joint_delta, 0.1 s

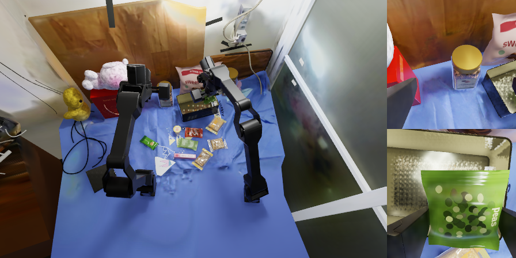R joints 26 126 117 -64 2 0, 449 -19 128, 27 11 -96, 43 -90 2, 55. L joints 0 70 75 -45 -1 0, 351 229 298, 77 1 -64, 0 -100 -2, 86. Camera -192 17 963, 47 3 -88, 6 -100 0

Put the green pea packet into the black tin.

R519542575489498567498
